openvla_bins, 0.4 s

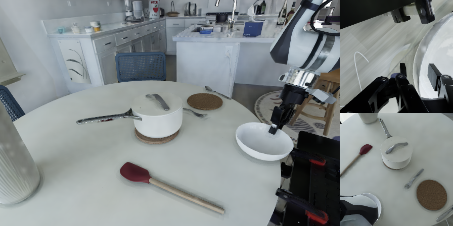R 387 65 654, -26 92 30, -77 -2 -64, 36. Camera 445, -2 -86 -51

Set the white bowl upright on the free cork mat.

128 127 127 129 128 129 1
